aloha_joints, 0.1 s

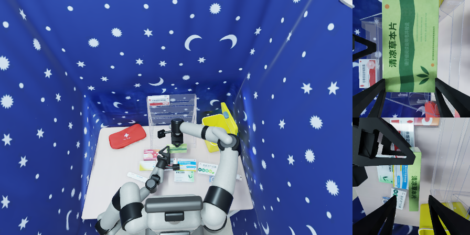R joints -87 22 -87 -88 31 51 -61, 420 -35 218, -15 0 -99, 99 0 -15, 49. L joints 18 45 -41 -131 -76 24 3, 404 19 146, 91 -41 -11, -13 -3 -99, 68. Camera -122 0 1321, 55 -3 -84, -5 -100 0
[0.310, 0.782, -0.718, -2.294, -1.330, 0.414, 0.044, 0.75, -1.523, 0.376, -1.522, -1.534, 0.539, 0.888, -1.062, 0.54]

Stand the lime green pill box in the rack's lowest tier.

[0.312, 0.781, -0.716, -2.295, -1.331, 0.412, 0.043, 0.70, -1.517, 0.368, -1.527, -1.537, 0.538, 0.898, -1.048, 0.54]
